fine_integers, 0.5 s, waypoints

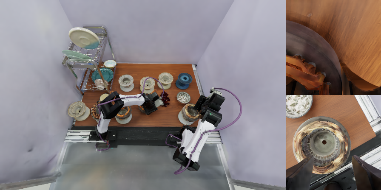R 139 -385 248, 61 -35 -71, -50 -87 0, 56. L 204 -45 20, 8 -30 -95, -93 -37 4, 38. Camera -182 5 961, 50 0 -86, 1 -100 1
13873,-38547,24811,26485,-7045,10831,5650,20449,-4512,1966,24208,-16302,3470,3808

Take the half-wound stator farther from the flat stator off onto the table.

13887,-38537,24784,26485,-7052,10823,5702,21107,-4889,1558,24492,-16341,3918,5742
